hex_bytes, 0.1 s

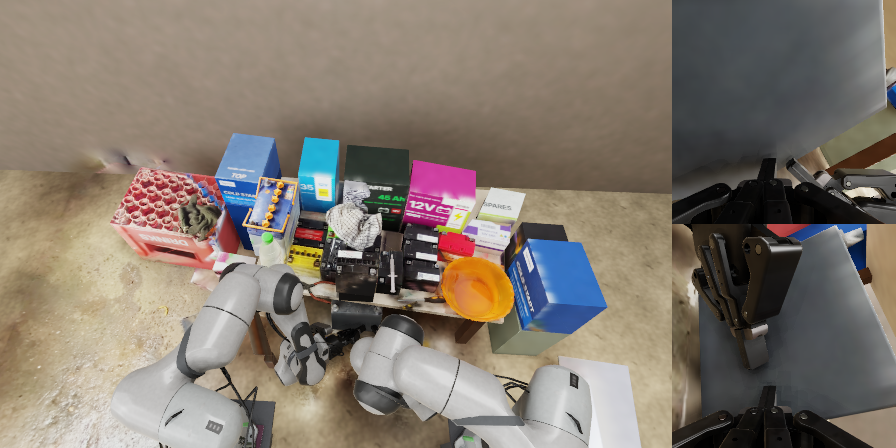R 132 1404 465, -46 21 86, 23 -91 34, 0. L 86 1410 467, 82 19 54, 45 -79 -41, 0. Camera 1490, -1 83 55, 100 1 0

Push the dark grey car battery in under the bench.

8107EC7E680C8057FAFFF7E98027F18017F37FDFFE
